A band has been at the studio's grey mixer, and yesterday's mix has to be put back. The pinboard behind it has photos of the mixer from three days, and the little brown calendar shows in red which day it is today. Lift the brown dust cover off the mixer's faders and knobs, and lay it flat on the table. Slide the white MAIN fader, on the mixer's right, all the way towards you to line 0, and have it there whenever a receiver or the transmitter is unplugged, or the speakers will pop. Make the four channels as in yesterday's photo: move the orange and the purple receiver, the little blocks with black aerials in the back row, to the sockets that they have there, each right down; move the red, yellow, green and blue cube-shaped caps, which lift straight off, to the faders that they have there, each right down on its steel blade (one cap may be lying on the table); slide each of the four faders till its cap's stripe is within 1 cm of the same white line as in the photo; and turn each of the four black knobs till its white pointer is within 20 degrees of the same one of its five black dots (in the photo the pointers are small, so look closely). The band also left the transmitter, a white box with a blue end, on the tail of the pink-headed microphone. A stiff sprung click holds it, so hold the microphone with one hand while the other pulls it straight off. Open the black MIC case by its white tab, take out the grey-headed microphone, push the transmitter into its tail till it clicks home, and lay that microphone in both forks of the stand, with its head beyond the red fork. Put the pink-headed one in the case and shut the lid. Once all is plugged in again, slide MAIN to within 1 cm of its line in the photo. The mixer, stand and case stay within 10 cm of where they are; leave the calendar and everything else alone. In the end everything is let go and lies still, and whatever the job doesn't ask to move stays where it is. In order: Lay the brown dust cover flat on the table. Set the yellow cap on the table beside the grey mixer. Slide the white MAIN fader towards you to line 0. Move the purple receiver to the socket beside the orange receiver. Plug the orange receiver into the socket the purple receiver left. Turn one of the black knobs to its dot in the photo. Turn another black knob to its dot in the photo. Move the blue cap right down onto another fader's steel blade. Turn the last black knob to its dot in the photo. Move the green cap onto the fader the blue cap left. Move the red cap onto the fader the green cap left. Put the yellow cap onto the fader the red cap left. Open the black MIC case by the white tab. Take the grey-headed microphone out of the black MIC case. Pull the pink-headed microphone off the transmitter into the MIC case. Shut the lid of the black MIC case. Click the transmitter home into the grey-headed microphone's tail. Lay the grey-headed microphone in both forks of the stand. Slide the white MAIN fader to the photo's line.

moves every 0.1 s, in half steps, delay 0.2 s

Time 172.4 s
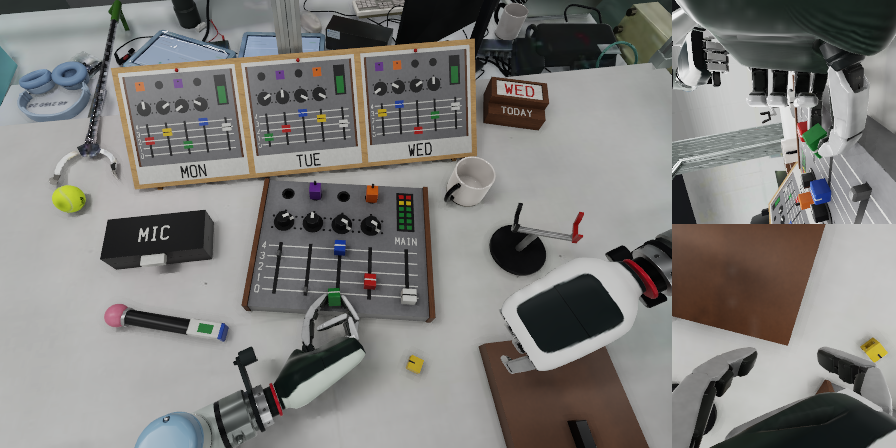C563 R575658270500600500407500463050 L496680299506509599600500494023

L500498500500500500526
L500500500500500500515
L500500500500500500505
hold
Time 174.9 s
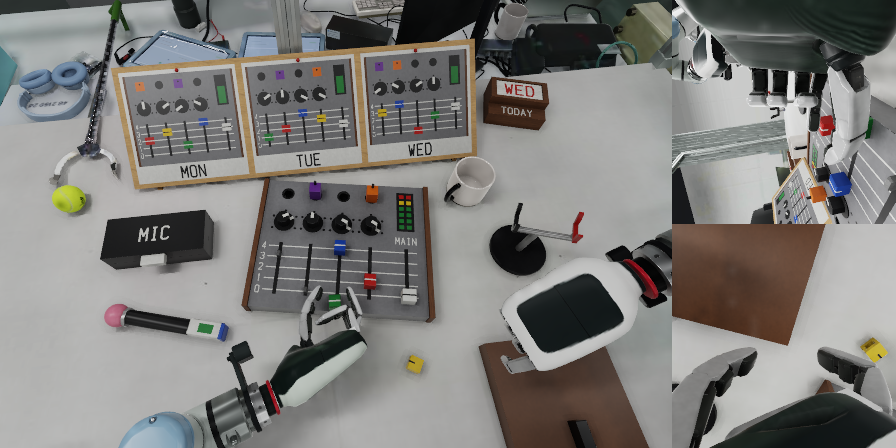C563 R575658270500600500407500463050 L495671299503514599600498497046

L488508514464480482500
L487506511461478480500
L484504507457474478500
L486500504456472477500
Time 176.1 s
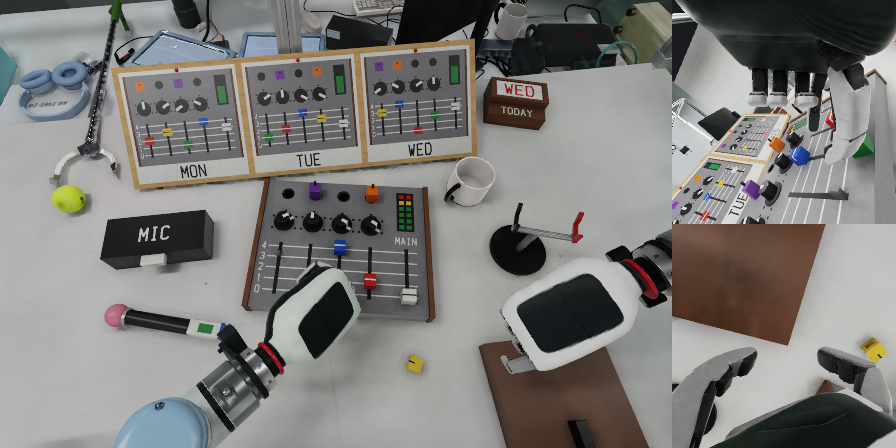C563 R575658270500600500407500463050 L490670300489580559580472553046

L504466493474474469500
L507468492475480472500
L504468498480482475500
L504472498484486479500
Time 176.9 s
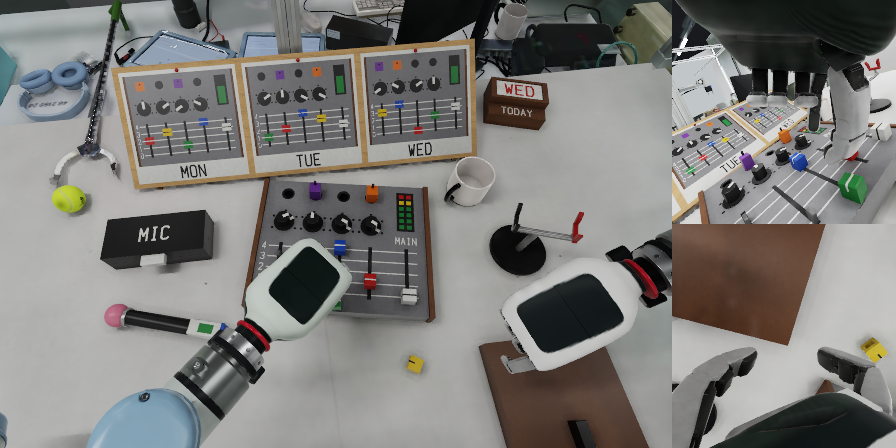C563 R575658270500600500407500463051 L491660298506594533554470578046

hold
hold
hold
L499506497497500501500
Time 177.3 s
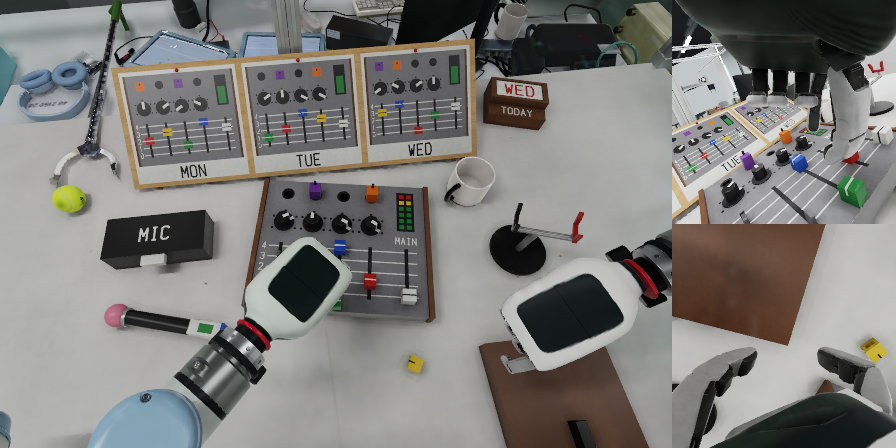C563 R575658270500600500407500463051 L491659298506594532553469579046

L500520496491494499500
L504538493483488502500
L508550493477480500500
L510554490472474500500
L511548493472468500500
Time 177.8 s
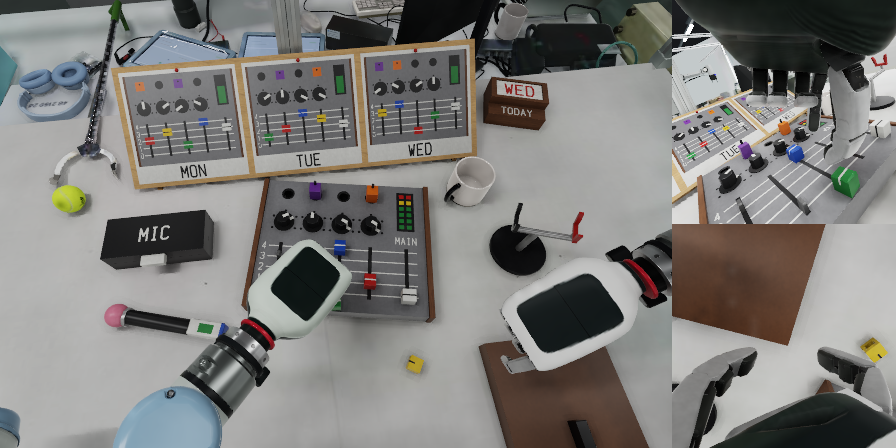C563 R575658270500600500407500463051 L491664297505596526549475583046

L512536495472464500500
L515522497477462500500
L513508501481462501500
L513494505487464499500
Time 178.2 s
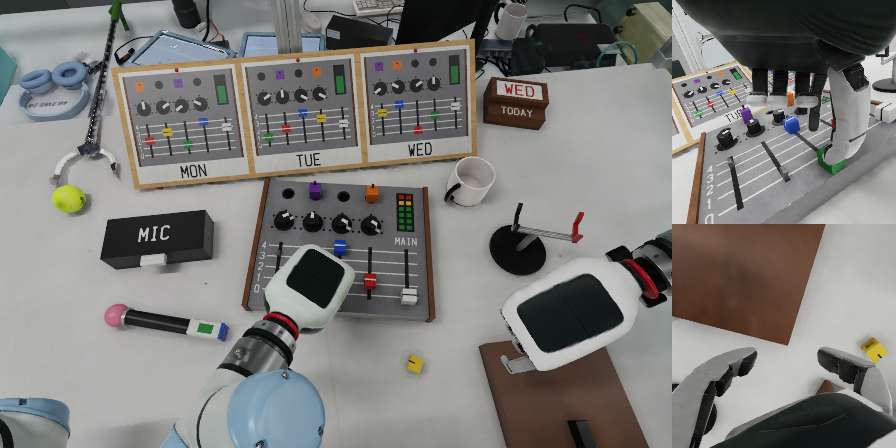C563 R575658270500600500407500463051 L493672295501600509532491594046

L514484508491470499500
L514482508494476499500
L510486506497486501500
L505494503498494499500
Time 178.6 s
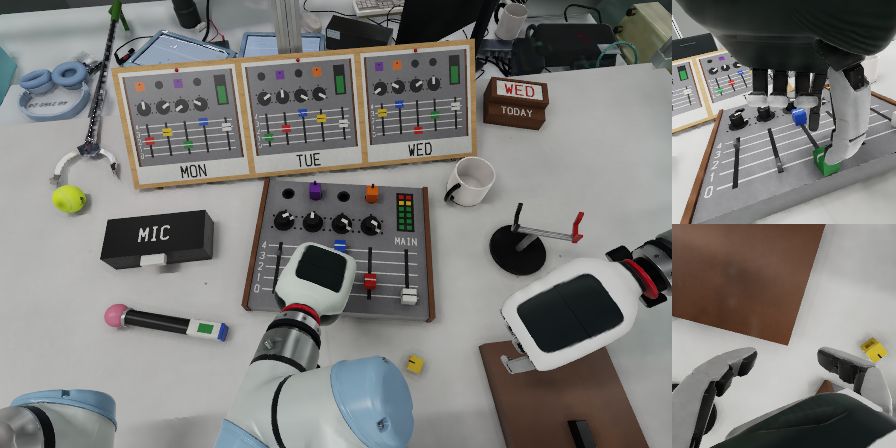C563 R575658270500600500407500463051 L495671296500600501511499599046

hold
hold
hold
hold
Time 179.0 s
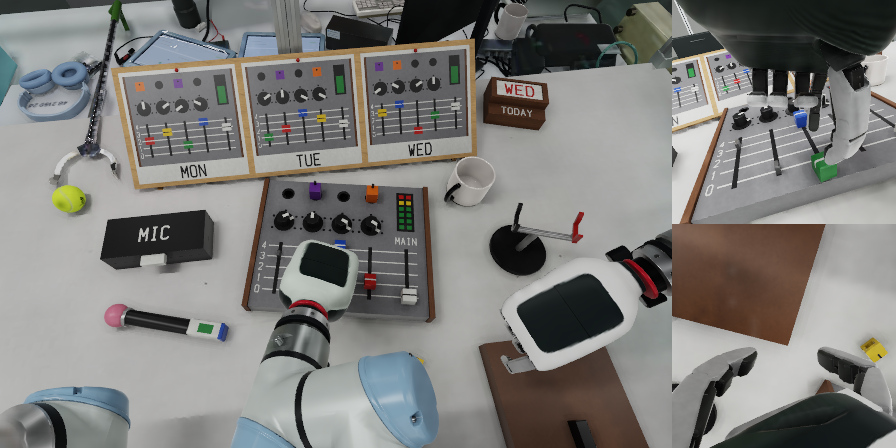C563 R575658270500600500407500463051 L496670296500600500506500600046

L500502500500492500500
L501506498500486500500
L502506497500484500500
L505506496500486500500
L504514498500492500500
L504524498
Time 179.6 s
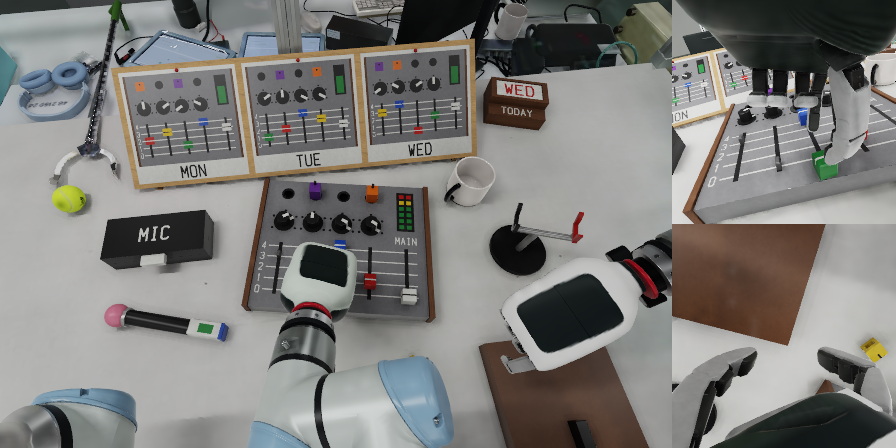C563 R575658270500600500407500463051 L496671296500600500499500600046

L501530498
L499534497
L499524497
L501522498
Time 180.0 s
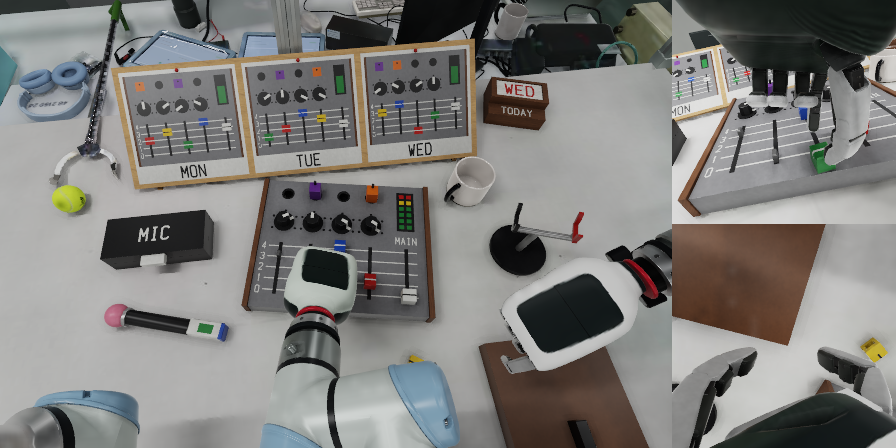C563 R575658270500600500407500463051 L496675296500600500496500600046

L501520498
L500520500
L498514499
L498508499
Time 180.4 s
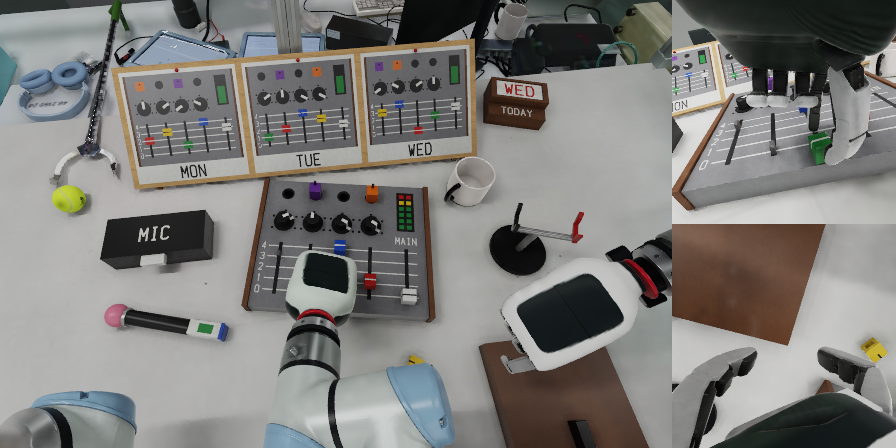C563 R575658270500600500407500463051 L496679296500600500496500600046

L498504499
L501502498500500500491
L501502498500500500491
L500502500500500500483
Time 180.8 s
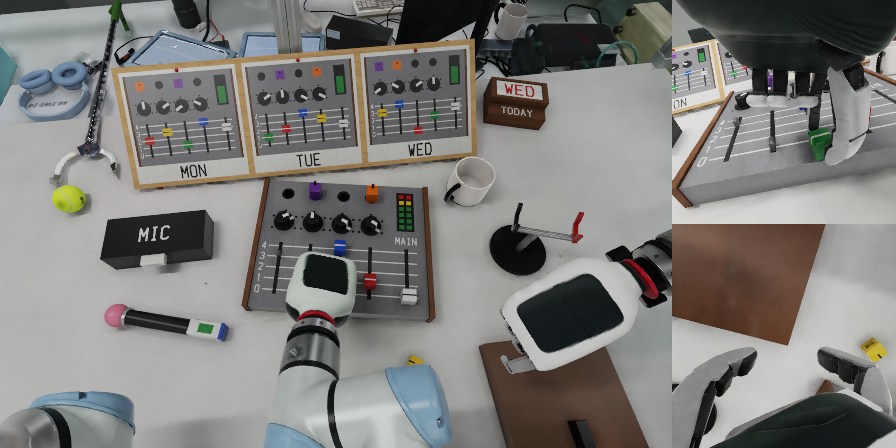C563 R575658270500600500407500463051 L496680296500600500496500600046

L500500500500500500483
L500500500500500500483
L500500500500500500484
L500500500500500500486
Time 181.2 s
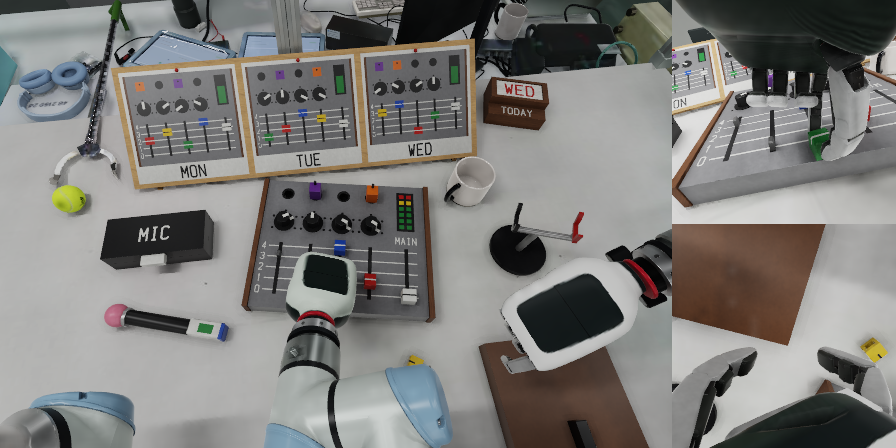C563 R575658270500600500407500463051 L496680296500600500496500600026

L500500500500500500491
L500500500500500500491
L500490500500500500491
L500478500
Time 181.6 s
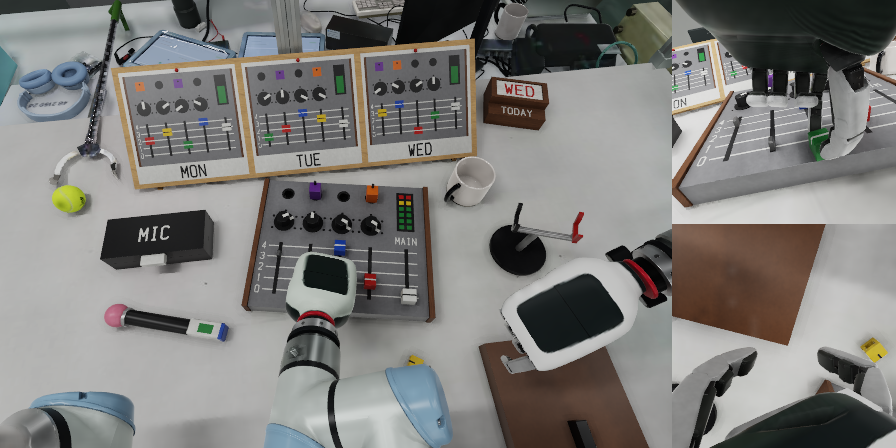C563 R575658270500600500407500463051 L496680296500600500496500600025

L500466500
L503464499
L503476499
L503476499
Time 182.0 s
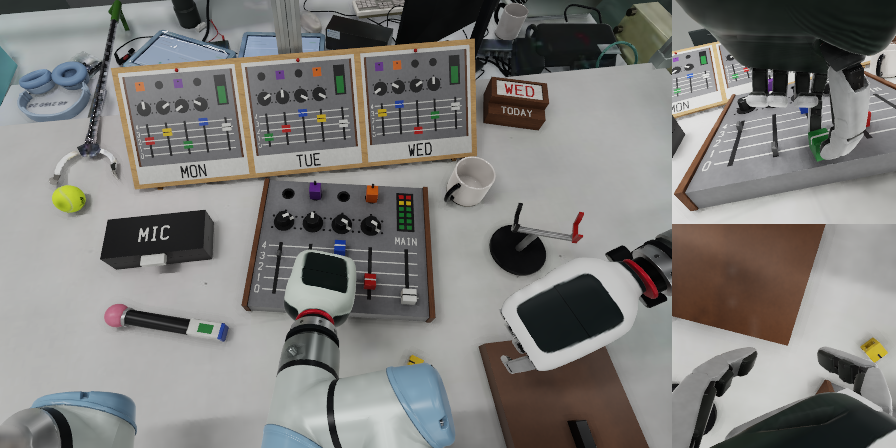C563 R575658270500600500407500463051 L496677296500600500496500600025

L504472500
L504462500
L504474500
L502486501
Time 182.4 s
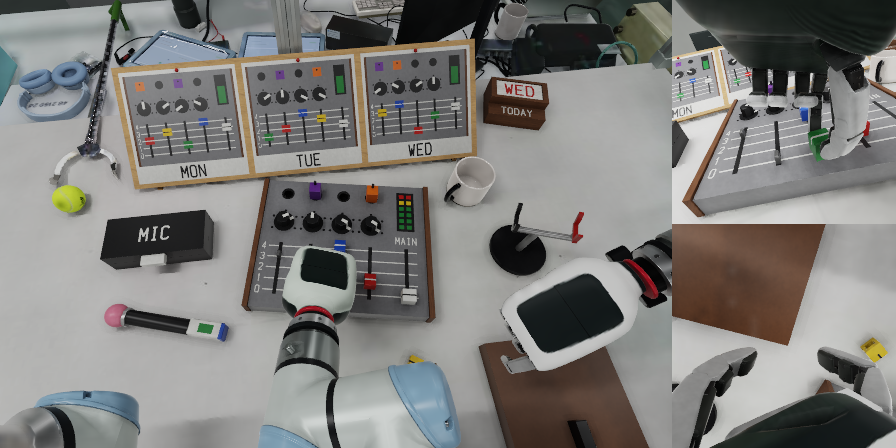C563 R575658270500600500407500463051 L496672296500600500496500600025

L502496501
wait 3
L483502518
L437512561500504500490
L380516611500508500490
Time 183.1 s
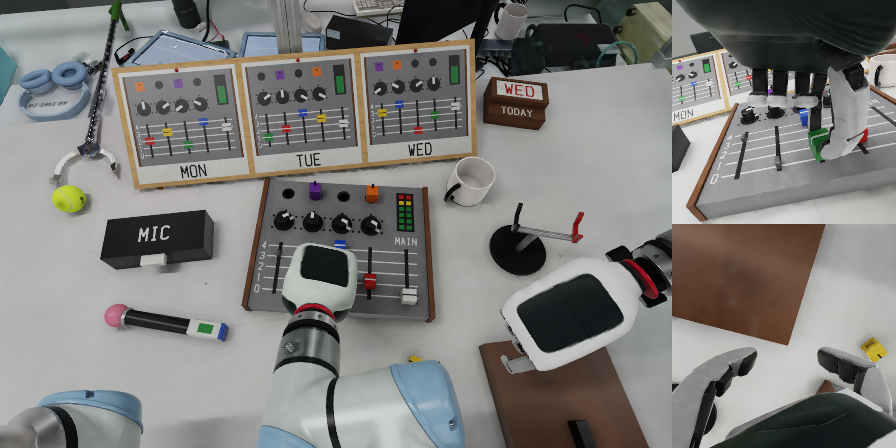C563 R575658270500600500407500463051 L496670296500600500496500600025

L344504641503514499490
L348486631505518499490
L388480592507516500490
L444488544504508500490
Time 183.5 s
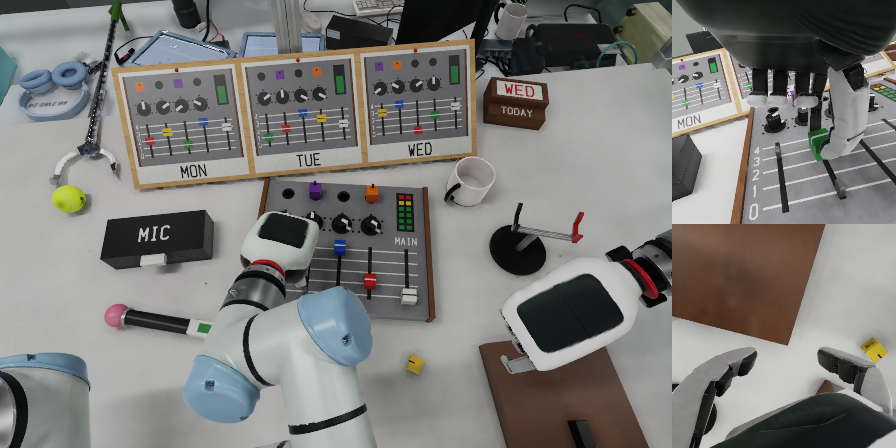C563 R575658270500600500407500463051 L476671315501600501502499600025

L486498513
hold
hold
hold
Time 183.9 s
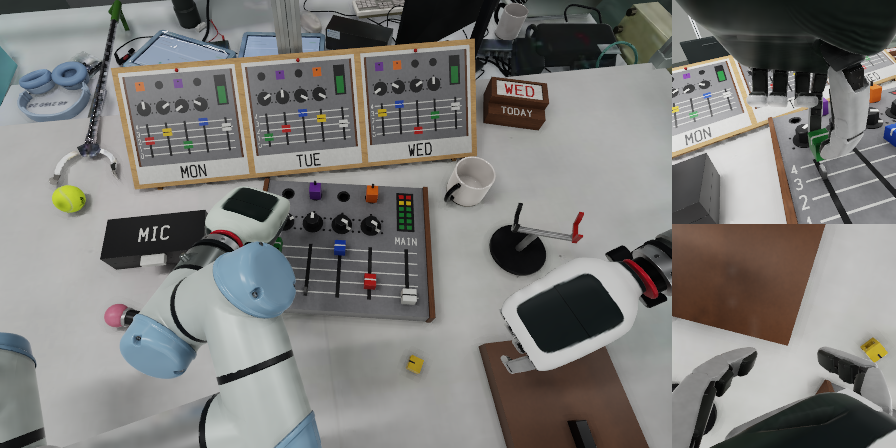C563 R575658270500600500407500463051 L466669323501600503507497600025

hold
L500508500
L500516500
L498522499499500502490
L498518496
L499518497
L502516497
L499520497
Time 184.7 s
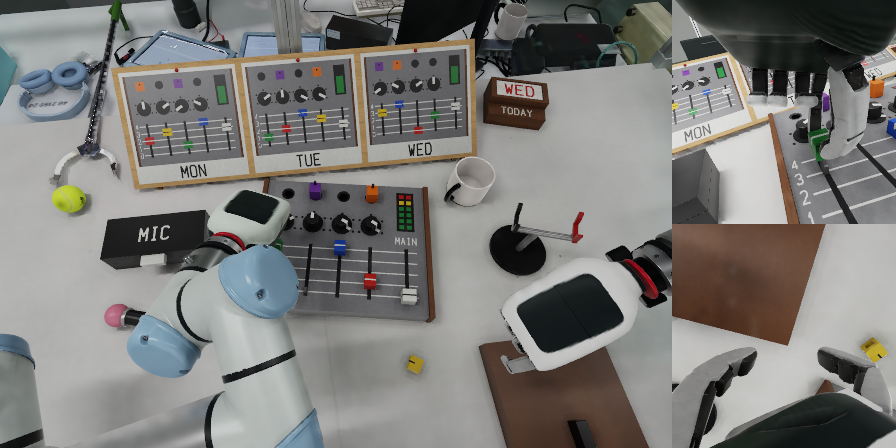C563 R575658270500600500407500463051 L466672323500600503507497600025

L499512497
L499512497
L499512497
L499514497
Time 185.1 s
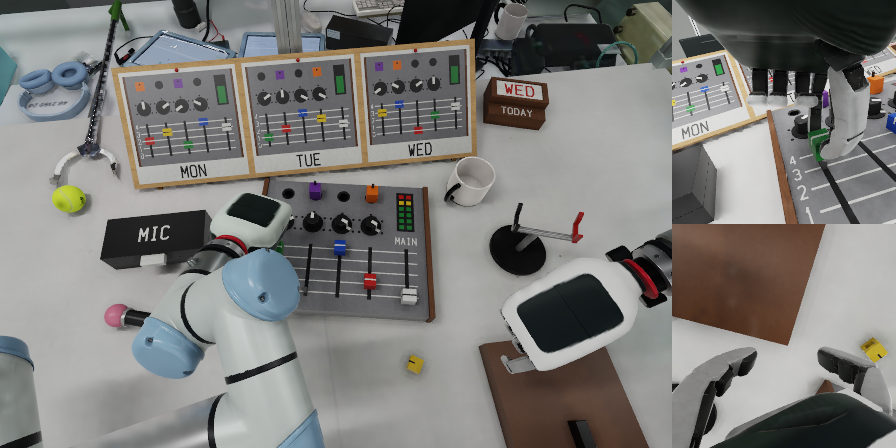C563 R575658270500600500407500463051 L466674323500600503507497600025

L499510497
L499510497
L499510497
L499512497
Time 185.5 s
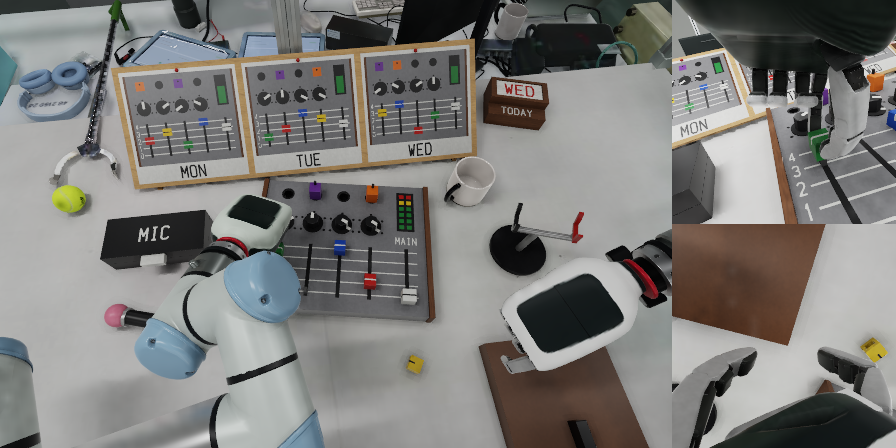C563 R575658270500600500407500463051 L466676323500600503507497600025

L498510499
L498508499
L498506499
L499508497
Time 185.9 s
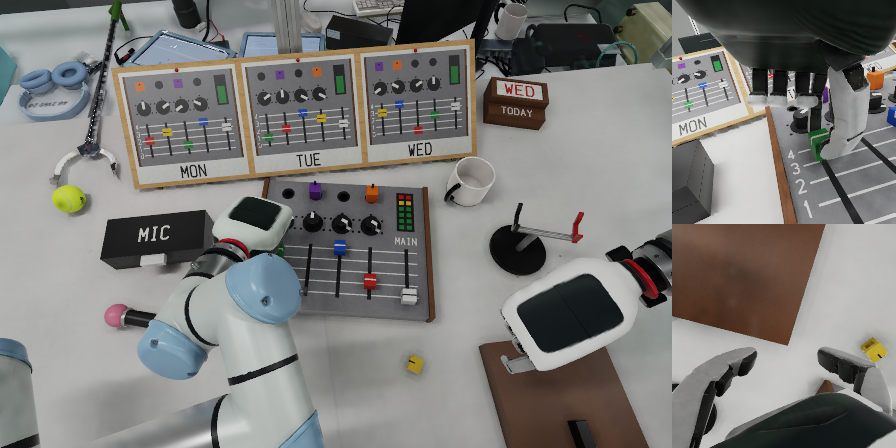C563 R575658270500600500407500463051 L466677323500600503507497600025

L499508497
L499510497
L499508497
L499510497
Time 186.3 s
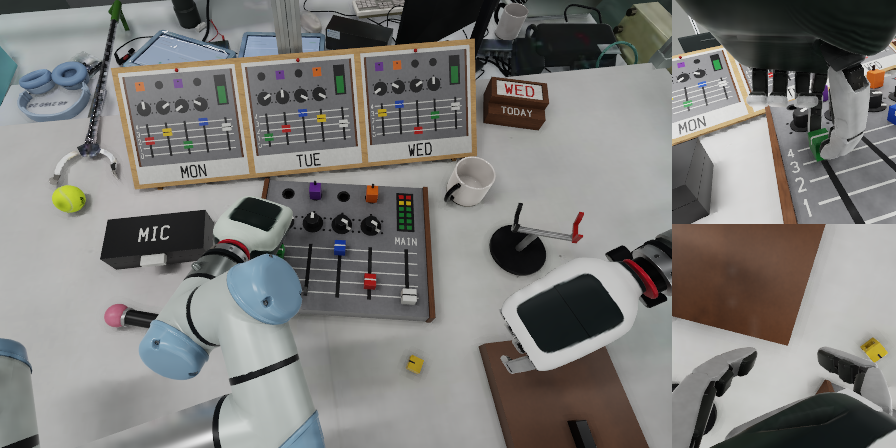C563 R575658270500600500407500463051 L466678323500600503507497600025

L499508497
L499508497
L499508497
L499508497
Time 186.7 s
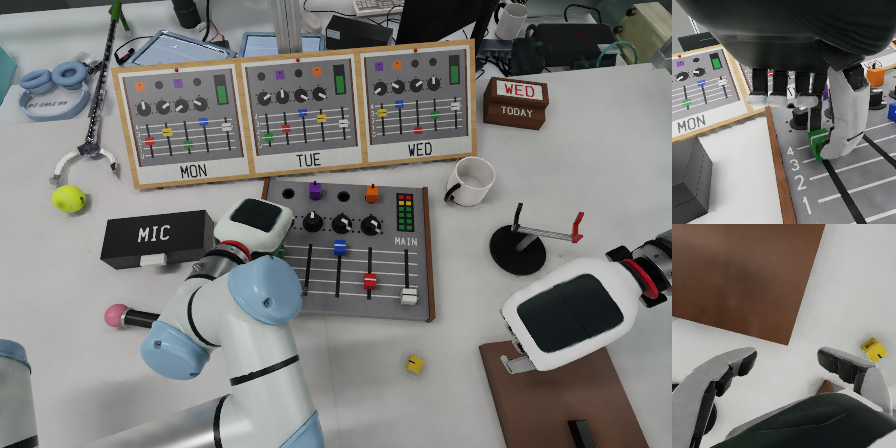C563 R575658270500600500407500463051 L466679323500600503507497600025

L499506497
L499504497
hold
L498500499
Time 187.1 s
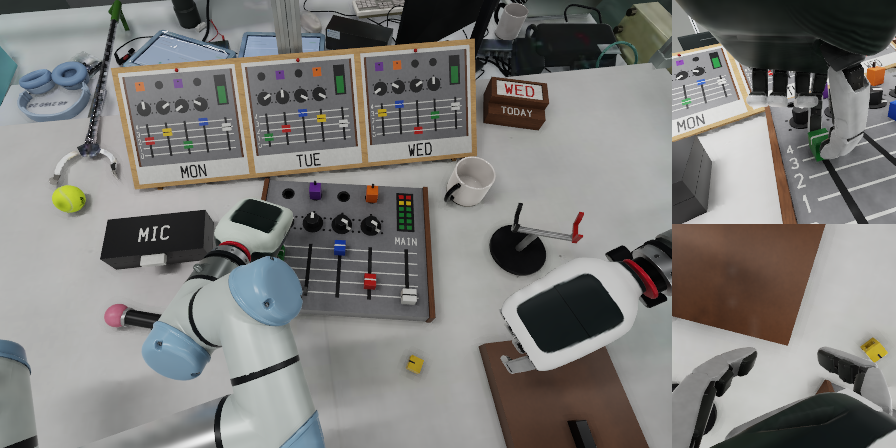C563 R575658270500600500407500463051 L466680323500600503507497600025

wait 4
L498500487
L498500476
L498500471
L500500472
L498500471
L499502474
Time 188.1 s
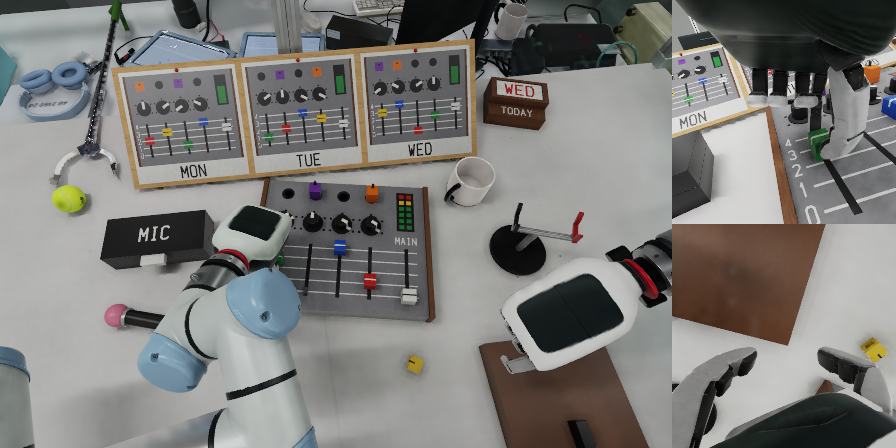C563 R575658270500600500407500463051 L465679320500600503507497600025

L498502471
L498500471
L500500477
L500500484
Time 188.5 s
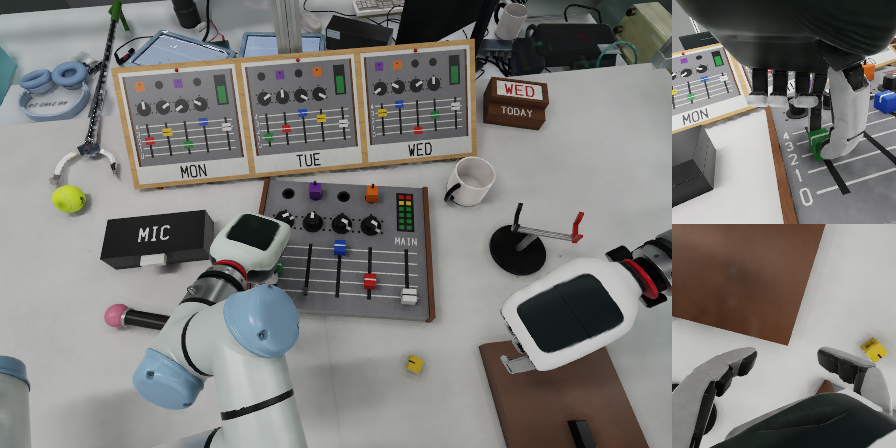C563 R575658270500600500407500463051 L465680315500600503507497600025

L500502484
L498500483
L498500487
L501500494
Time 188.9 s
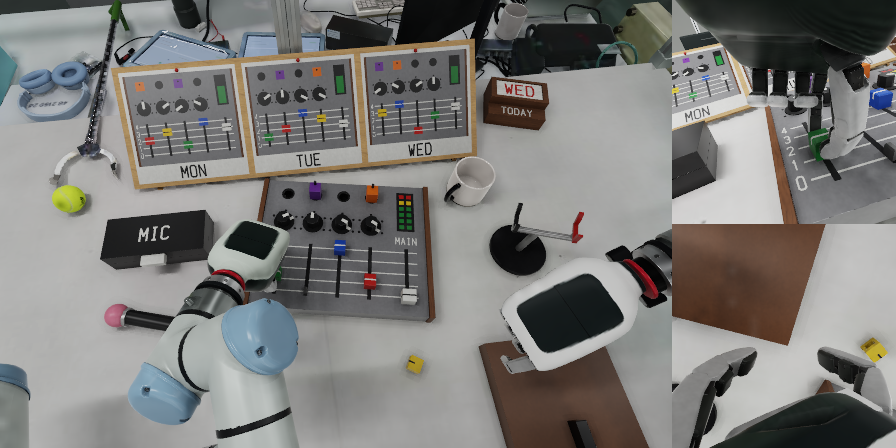C563 R575658270500600500407500463051 L465680311500600503507497600025

hold
L501500498499500502533
L500500500499500502533
L500500500500500500520
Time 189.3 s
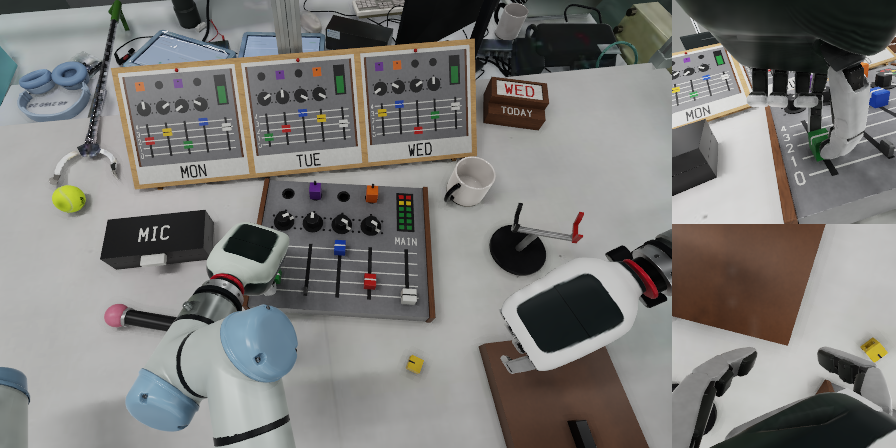C563 R575658270500600500407500463051 L465680310500600503507497600027

L502500501500500500506
hold
hold
hold
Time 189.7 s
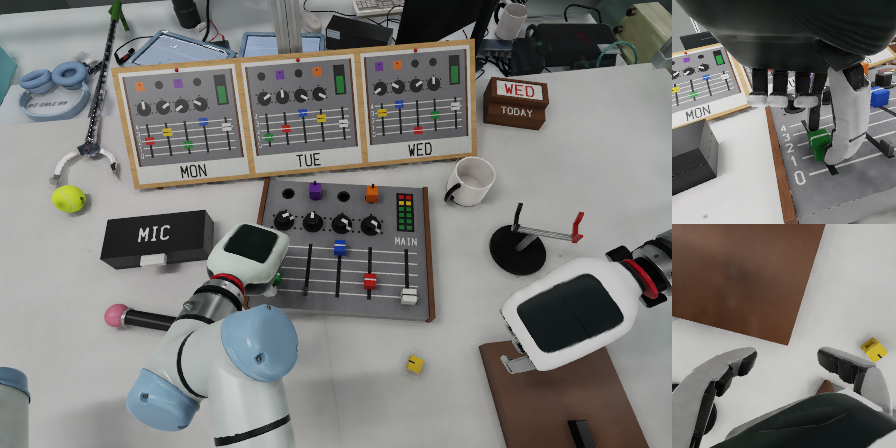C563 R575658270500600500407500463051 L465680310500600503507498600046

L500488500
L500476500
L500474500
L499472502
L499472502
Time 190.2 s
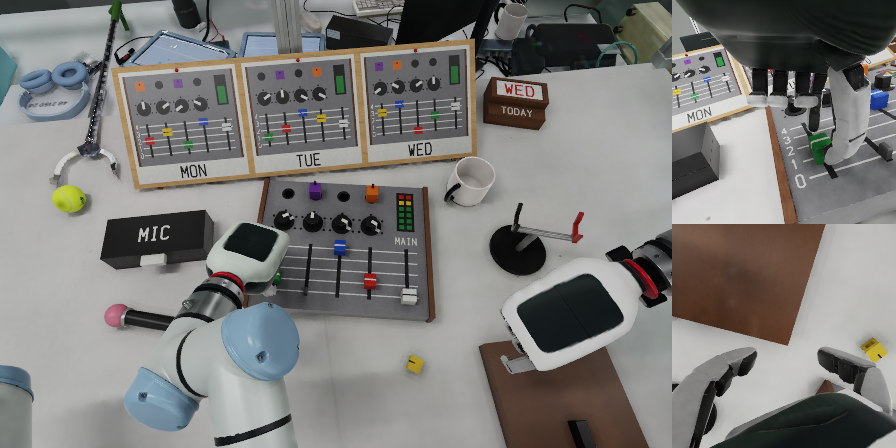C563 R575658270500600500407500463051 L465677310499600502507498600046

L502472501
L502474501
L502470501
L500472500
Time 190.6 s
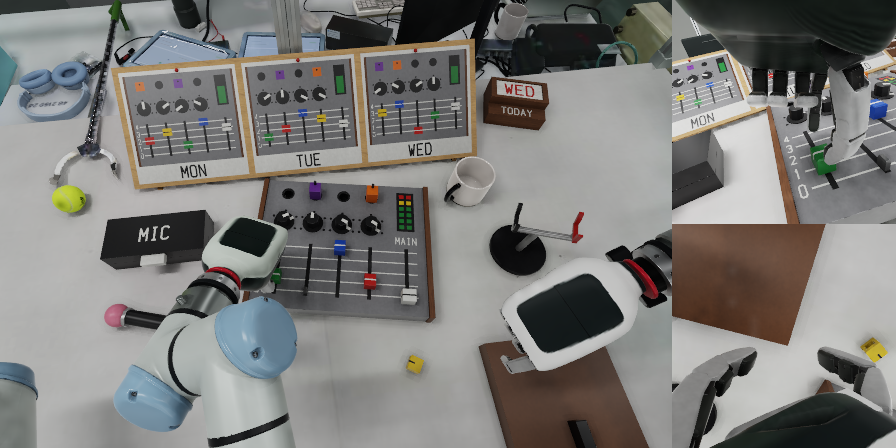C563 R575658270500600500407500463051 L465673310499600502507498600046

L502484501
L500496500
hold
hold
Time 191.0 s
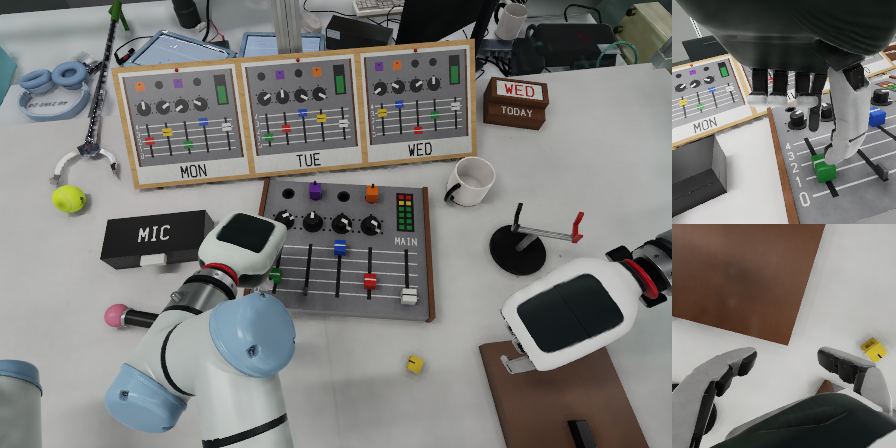C563 R575658270500600500407500463051 L465669310500600502507498600046

hold
L513502501
L552508502
L604516500
L650518497498498499500
L673512492
L681500487497498498500
